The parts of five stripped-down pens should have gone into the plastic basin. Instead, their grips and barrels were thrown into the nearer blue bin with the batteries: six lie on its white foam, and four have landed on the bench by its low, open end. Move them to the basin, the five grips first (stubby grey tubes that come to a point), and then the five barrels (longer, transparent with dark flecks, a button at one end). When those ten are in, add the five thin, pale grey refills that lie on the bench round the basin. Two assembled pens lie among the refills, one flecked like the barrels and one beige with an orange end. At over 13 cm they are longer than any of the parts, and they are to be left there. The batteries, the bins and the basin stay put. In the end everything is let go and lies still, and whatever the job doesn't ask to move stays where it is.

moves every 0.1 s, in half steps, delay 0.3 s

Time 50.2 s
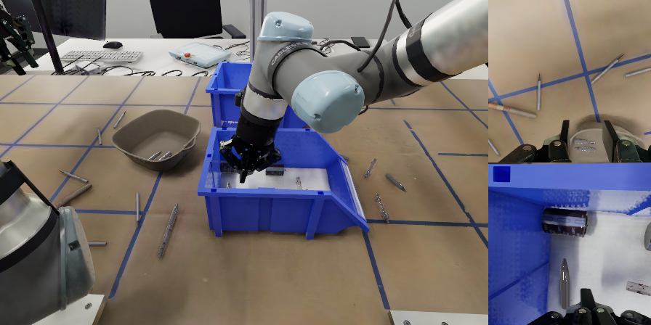C542 R493611356476597500597524503005 L371568406523597498531495595034

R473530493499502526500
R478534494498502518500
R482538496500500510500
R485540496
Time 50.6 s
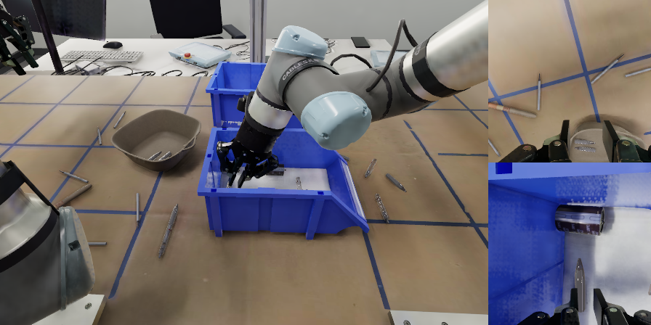C542 R489613355463593500593537502018 L371568406523597498531495595034

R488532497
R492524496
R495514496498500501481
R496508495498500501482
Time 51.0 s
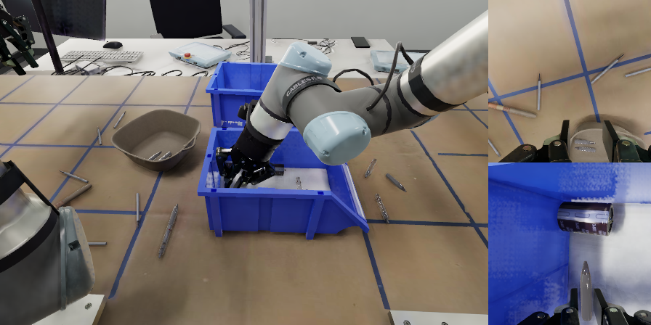C542 R486617355458591500591542501018 L371568406523597498531495595034

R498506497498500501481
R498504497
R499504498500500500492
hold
